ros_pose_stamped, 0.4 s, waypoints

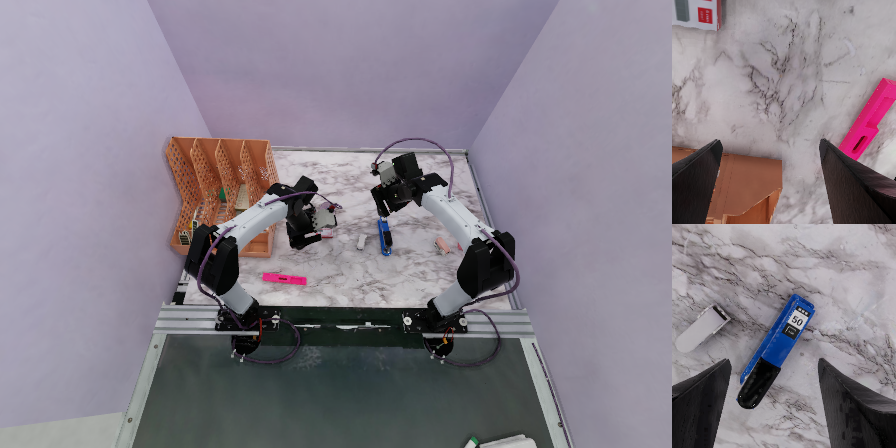R 346 -147 156, 43 32 -84, 59 -81 -1, 61. L 250 145 98, 4 -24 -97, -98 -20 1, 68. Camera -180 34 939, 50 -1 -86, 1 -100 2
right_pose: {position: {x: 0.3455, y: -0.1474, z: 0.1558}, orientation: {x: -0.912, y: -0.296, z: -0.267, w: 0.091}}
right_gripper: {position: 0.0608}
left_pose: {position: {x: 0.2500, y: 0.1451, z: 0.0982}, orientation: {x: 0.768, y: -0.629, z: 0.091, w: 0.082}}
left_gripper: {position: 0.0678}

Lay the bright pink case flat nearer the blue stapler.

right_pose: {position: {x: 0.3664, y: -0.0865, z: 0.1445}, orientation: {x: -0.913, y: -0.299, z: -0.263, w: 0.087}}
right_gripper: {position: 0.0674}
left_pose: {position: {x: 0.1917, y: 0.1738, z: 0.1049}, orientation: {x: 0.710, y: -0.691, z: 0.098, w: 0.088}}
left_gripper: {position: 0.0665}
